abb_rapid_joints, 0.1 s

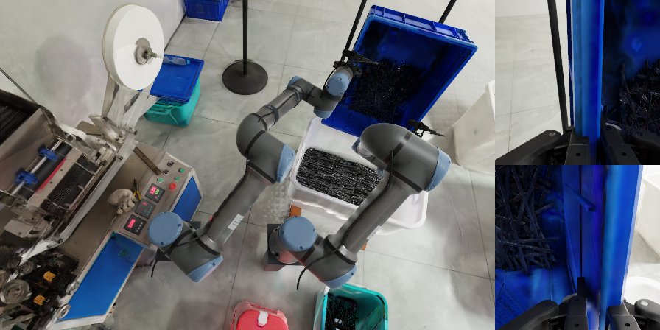R joints -131 -145 -94 27 97 -7, 565 -835 731, 72 -46 -52, -52 -85 3, 13. L joints -128 -159 -32 -11 100 -5, 776 -508 943, 82 -43 -37, -46 -89 1, 7. Camera -197 -46 1778, 46 0 -89, 3 -100 2
T_ROB_R: MoveAbsJ [-130.5,-144.5,-94.0,27.0,96.8,-7.4], vmax, fine, tool0;
T_ROB_R: g_MoveTo 12.7;
T_ROB_L: MoveAbsJ [-128.5,-159.1,-32.2,-11.2,100.1,-5.4], vmax, fine, tool0;
T_ROB_L: g_MoveTo 6.6;

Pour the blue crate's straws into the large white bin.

T_ROB_R: MoveAbsJ [-131.5,-147.2,-90.7,29.1,97.7,-7.0], vmax, fine, tool0;
T_ROB_R: g_MoveTo 0.4;
T_ROB_L: MoveAbsJ [-129.2,-162.0,-28.1,-9.9,101.0,-5.2], vmax, fine, tool0;
T_ROB_L: g_MoveTo 0.1;
